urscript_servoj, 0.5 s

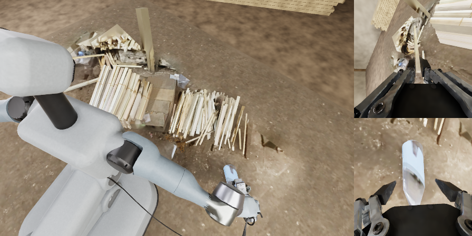R joints -67 11 -34 52 59 26 -23, 222 -699 107, 47 7 -88, 50 -84 21, 101. L joints 120 -25 -92 -76 -17 -10 50, 408 717 465, 78 -4 -62, -51 -62 -60, 12. Camera -112 -439 1290, 46 21 -86, 41 -91 0
servoj([-1.1775, 0.1992, -0.5891, 0.9033, 1.0242, 0.4484, -0.3986]) # right
rq_move(2) # right
servoj([2.1000, -0.4323, -1.6078, -1.3345, -0.3013, -0.1699, 0.8661]) # left
rq_move(226) # left

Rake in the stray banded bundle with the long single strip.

rq_move(1) # right
servoj([2.1527, -0.4735, -1.6575, -1.2691, -0.1898, -0.2219, 0.8728]) # left
rq_move(255) # left
